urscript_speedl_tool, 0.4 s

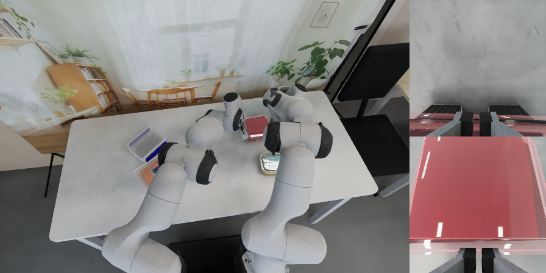R 358 1126 824, -30 95 -6, -17 1 99, 5. L 188 1126 797, 30 95 3, -17 2 98, 6. Camera 1182, -2 83 55, 100 2 0

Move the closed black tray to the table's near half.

speedl(in_tool([-0.001, 0.000, 0.000, 0.01, -0.01, -0.01]), a=5) # right
rq_move(230) # right
speedl(in_tool([0.000, 0.000, 0.002, 0.00, 0.00, 0.00]), a=5) # left
rq_move(233) # left
